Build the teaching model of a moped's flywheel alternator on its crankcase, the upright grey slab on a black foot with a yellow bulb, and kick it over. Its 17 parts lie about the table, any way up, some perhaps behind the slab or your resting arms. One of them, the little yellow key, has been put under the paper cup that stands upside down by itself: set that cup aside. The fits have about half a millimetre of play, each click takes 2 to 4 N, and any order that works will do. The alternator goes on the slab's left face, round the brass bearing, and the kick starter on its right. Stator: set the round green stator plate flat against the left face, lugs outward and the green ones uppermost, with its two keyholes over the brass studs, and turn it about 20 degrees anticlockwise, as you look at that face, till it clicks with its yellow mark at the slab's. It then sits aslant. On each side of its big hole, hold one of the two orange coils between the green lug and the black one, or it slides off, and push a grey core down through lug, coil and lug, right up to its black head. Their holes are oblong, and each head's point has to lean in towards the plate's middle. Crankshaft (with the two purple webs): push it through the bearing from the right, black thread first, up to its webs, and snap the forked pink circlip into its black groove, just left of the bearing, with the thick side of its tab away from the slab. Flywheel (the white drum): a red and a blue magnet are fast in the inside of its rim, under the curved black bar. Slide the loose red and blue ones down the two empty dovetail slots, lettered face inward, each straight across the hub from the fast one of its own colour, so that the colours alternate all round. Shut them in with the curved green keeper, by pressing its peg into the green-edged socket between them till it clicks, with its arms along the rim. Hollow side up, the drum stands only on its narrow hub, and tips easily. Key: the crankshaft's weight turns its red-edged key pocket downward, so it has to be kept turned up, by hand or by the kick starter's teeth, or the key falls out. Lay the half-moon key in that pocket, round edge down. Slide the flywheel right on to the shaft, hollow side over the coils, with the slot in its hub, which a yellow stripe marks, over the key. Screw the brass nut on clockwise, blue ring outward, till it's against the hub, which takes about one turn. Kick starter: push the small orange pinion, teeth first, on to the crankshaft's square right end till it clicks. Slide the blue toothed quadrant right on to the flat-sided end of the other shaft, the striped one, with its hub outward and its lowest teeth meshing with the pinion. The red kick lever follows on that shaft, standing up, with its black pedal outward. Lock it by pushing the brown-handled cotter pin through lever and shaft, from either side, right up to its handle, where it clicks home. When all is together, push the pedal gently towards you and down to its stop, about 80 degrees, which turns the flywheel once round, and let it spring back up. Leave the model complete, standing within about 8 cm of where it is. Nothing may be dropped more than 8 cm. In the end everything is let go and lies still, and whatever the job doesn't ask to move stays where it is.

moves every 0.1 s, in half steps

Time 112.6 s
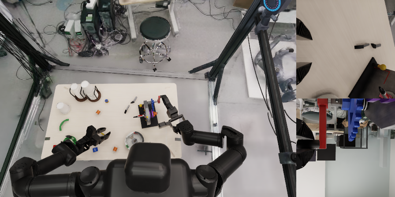C567 R525778373460500592499400500017e607731281 L427811323554567551576489436040e364703247

L538480530500510494500
L534480530500508494500
L548476533499512490500
L560470545501516490500
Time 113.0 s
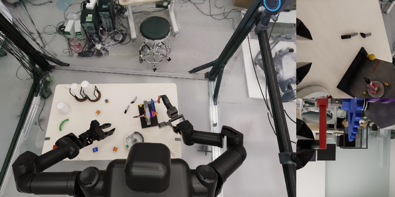C567 R525778373460500592499400500017e607731281 L436807328562564546569483430040e365705252

L534480532500510494500
L536480530500510494500
L544480534498512492500
L560470547501516488500
